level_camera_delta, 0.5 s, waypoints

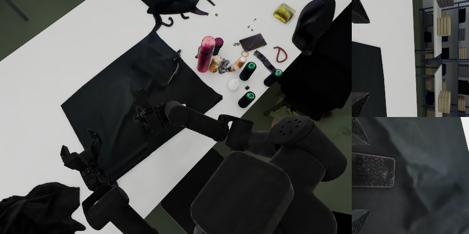R -133 903 278, -25 86 44, 89 2 45, 103. L -413 787 134, -57 29 77, 80 -1 60, 108. Camera 994, 0 97 26, 100 0 0

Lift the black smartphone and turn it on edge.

R478535498493505494500
